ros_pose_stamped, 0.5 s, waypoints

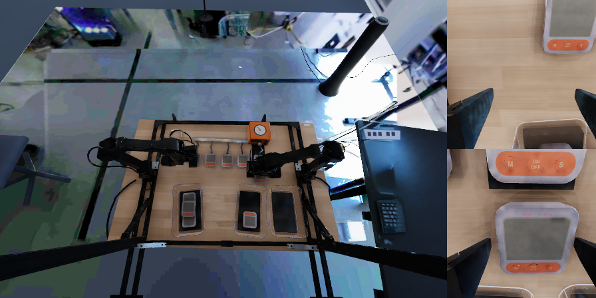R -9 -200 32, -1 -1 -100, -1 -100 1, 79. L 28 250 102, 0 2 -100, -3 -100 -2, 79. Camera -275 24 1013, 41 0 -91, 1 -100 1
right_pose: {position: {x: -0.0093, y: -0.2002, z: 0.0320}, orientation: {x: 1.000, y: -0.006, z: -0.004, w: 0.004}}
right_gripper: {position: 0.0794}
left_pose: {position: {x: 0.0283, y: 0.2502, z: 0.1024}, orientation: {x: -1.000, y: 0.013, z: 0.001, w: 0.010}}
left_gripper: {position: 0.0786}

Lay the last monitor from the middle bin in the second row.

right_pose: {position: {x: -0.0384, y: -0.1910, z: 0.1269}, orientation: {x: 0.986, y: 0.169, z: 0.001, w: 0.006}}
right_gripper: {position: 0.0798}
left_pose: {position: {x: 0.0283, y: 0.2503, z: 0.1023}, orientation: {x: -1.000, y: 0.012, z: 0.001, w: 0.010}}
left_gripper: {position: 0.0798}
